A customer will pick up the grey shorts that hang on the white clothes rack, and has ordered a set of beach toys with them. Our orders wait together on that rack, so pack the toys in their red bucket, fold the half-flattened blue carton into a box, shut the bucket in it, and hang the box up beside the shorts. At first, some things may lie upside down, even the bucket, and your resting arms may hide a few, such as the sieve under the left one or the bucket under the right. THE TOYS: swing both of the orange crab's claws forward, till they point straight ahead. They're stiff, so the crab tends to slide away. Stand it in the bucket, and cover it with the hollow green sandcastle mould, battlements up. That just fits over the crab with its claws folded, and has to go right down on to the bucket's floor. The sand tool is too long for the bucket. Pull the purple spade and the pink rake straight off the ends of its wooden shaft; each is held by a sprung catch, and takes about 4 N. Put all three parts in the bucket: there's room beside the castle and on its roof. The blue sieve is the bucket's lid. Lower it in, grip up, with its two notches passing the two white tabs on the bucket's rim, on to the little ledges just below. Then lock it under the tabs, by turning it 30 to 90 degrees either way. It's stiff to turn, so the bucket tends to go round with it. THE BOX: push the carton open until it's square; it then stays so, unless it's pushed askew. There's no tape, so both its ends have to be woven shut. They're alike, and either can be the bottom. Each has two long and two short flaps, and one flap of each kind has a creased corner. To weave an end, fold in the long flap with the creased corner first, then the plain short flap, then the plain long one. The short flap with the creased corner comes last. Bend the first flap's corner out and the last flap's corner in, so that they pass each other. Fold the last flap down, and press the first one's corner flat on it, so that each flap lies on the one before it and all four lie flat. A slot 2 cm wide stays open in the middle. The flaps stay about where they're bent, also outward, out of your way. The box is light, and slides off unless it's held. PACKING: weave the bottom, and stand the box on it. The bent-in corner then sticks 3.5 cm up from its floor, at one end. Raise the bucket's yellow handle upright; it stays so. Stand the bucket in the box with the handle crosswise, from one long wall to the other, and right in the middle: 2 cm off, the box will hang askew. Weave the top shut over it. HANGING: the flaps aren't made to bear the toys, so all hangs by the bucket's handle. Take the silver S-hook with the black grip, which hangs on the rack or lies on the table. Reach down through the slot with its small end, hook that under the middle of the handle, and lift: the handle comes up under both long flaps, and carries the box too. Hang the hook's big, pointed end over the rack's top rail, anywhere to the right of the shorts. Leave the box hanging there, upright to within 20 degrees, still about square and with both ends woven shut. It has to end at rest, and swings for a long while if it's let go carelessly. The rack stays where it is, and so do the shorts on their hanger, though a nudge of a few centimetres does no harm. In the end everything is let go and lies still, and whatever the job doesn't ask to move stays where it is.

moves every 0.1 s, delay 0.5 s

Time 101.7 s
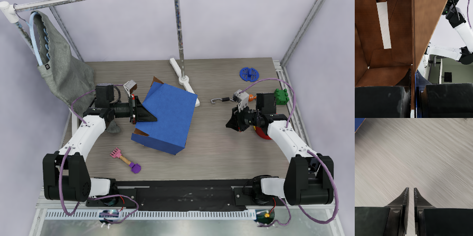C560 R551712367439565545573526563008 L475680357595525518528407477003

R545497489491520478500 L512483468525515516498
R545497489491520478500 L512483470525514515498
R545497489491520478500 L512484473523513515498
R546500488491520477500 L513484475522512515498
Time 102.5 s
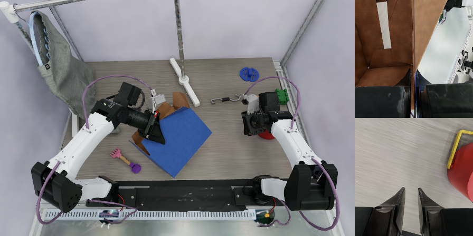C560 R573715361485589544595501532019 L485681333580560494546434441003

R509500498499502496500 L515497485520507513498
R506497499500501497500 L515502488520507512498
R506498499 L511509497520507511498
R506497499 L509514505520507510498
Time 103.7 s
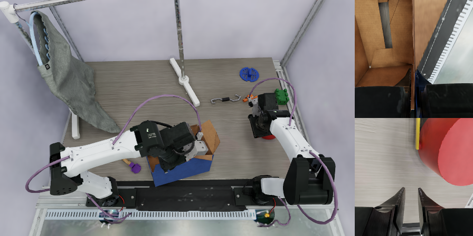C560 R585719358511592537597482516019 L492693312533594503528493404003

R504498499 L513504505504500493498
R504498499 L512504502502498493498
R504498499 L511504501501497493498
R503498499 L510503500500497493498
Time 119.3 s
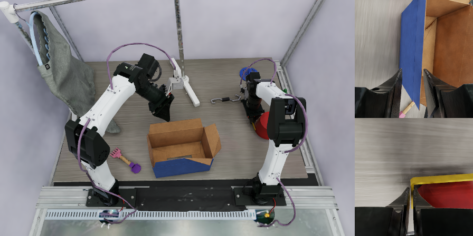C560 R585733383513599508598486515005 L488682359569572488521465409030

L501500497
L501500497
L501500498
L501500497
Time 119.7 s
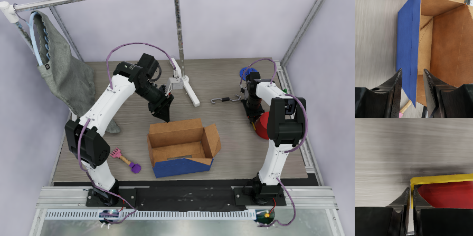C560 R585733383513599508598486515005 L487681358569571486520463409030

L501500497
L501500497
L501500498
L501500498
L501500498
R495486500499502504496 L500497505497500498500
R491471500499505508496 L499494512494499497500
R488464501499506510496 L499493515494499497500
R484462503499509516496 L498499514488494498500
R480465501496511521496 L498503509482490500500
R475466501495513526496 L500505508480488500500
R472467502494513528496 L500506510479487499500
R466473501493513530496 L500508510480488499500
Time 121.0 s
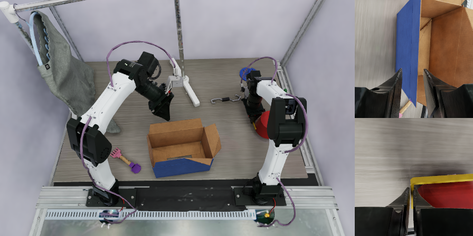C560 R585730383512599507598487514005 L488679360570570485520460410030

R462478501492512531496 L500508510481488499500
R459481501492512532496 L501508511482489499500
R458480504494512532496 L501508511482489499500
R457478511498512532496 L501508511482489499500
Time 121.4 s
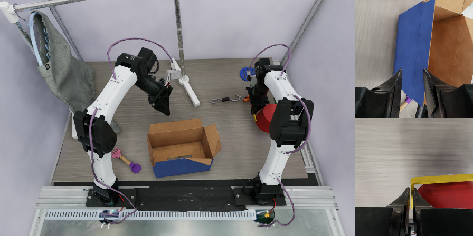C560 R582714388496599511600504502005 L487681366572567481527447420030

R456476518502512532496 L501508511481489499500
R454478518502512533496 L501508510481489499505
R453479516502512533496 L501508511481488498505
R453477516504512534496 L501508510481488498505
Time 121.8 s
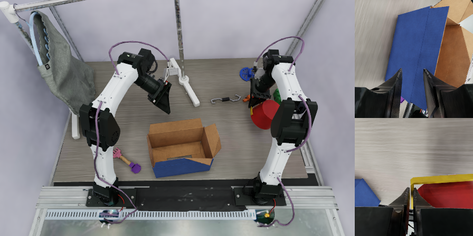C560 R576706389478597511597523493005 L487684369574563478534436431030

R452475513505512534496 L501508510481489499500
R451471512507511534496 L501509511481489499500
R450467513509511533496 L502510511481489499500
R450467514511510533496 L501509510480489499500
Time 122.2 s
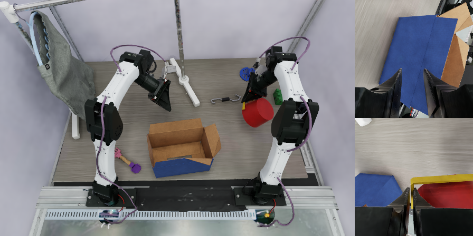C560 R567699392458589515588544483005 L487688374577559476540427445032

R449468513512509533496 L501508511480489498500
R449470512513508533496 L501508513481489498500
R451469513514507533496 L501508512480489498500
R455470516516509531496 L501508512480489499500
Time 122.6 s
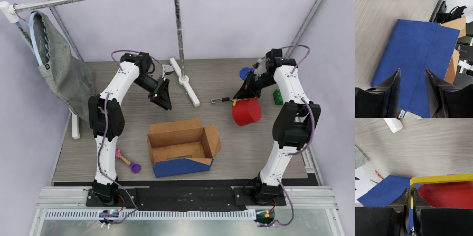C560 R557695394440575527570566472005 L487693377580554474545418465035

R458471518518511529496 L502508512480490498500
R460470515520510529496 L503508513481490498500
R460467512521510529496 L503508513480490498500
R463467510523510528496 L503508512480489498500
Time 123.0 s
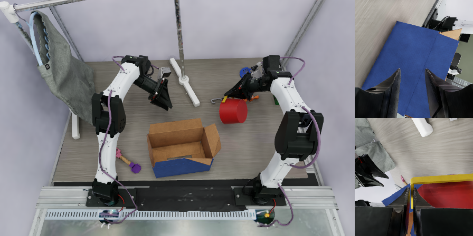C560 R547692395431561539552579468005 L487696380583550474546413481035

R464468507524510528496 L503507513480489497500
R467467503525510527496 L504508512480490497500
R471467501524509525496 L504510510481491498500
R477471500522508522496 L504511508483493498500
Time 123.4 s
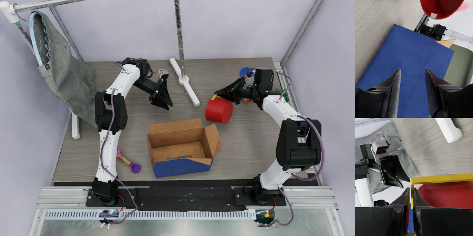C560 R537692397427542554530591470005 L488700384585545473546411500035

R483477499519506517496 L506508505488495499500
R488481498517505514496 L507505503492496499500
R490483496516503511496 L508505501495497500500
R489487494514502510496 L509507499495498500500
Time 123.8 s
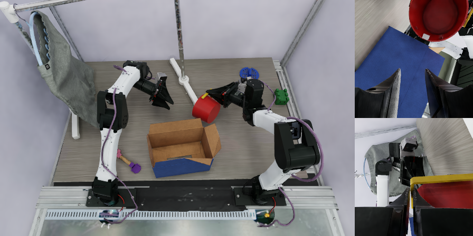C560 R528690397428519566509598481004 L489703387588539474544412520035

R489491492513501509496 L510507497495499500500
R488492491512501508496 L511504497497499500500
R491493491510500507496 L510503495
R493492492508499505496 L508502494
